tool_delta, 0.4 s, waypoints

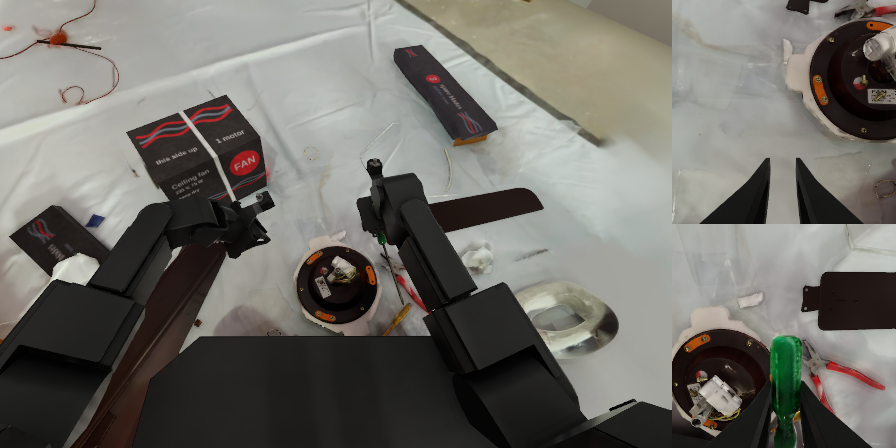R 96 563 329, -6 97 23, 97 1 22, 21. L -155 592 309, 47 85 25, 45 2 -89, 20. Base. Camera 752, 1 87 50, 100 -1 0

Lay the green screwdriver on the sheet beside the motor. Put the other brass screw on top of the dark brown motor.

R504488503498500503494 L491483491503503493501
